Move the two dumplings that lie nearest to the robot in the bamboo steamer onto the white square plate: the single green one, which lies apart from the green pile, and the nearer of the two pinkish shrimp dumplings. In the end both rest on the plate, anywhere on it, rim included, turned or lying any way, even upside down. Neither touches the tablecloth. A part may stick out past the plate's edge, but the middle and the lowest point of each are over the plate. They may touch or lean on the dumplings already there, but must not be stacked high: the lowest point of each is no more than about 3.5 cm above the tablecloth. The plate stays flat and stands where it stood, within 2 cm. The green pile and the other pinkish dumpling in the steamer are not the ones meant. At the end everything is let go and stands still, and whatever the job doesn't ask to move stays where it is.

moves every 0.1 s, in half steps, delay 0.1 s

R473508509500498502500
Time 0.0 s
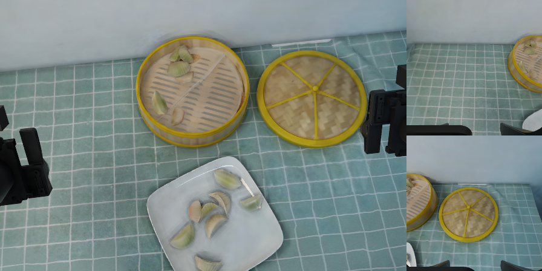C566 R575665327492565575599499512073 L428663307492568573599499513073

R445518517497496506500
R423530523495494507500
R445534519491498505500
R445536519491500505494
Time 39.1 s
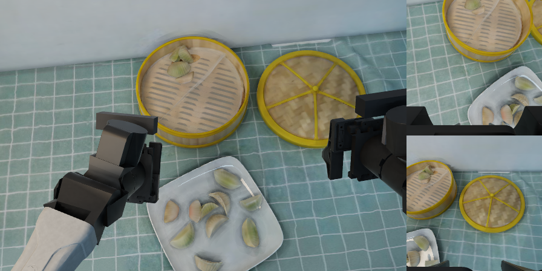C566 R561676320481568571598507519074 L473692310514583553599492486040

done
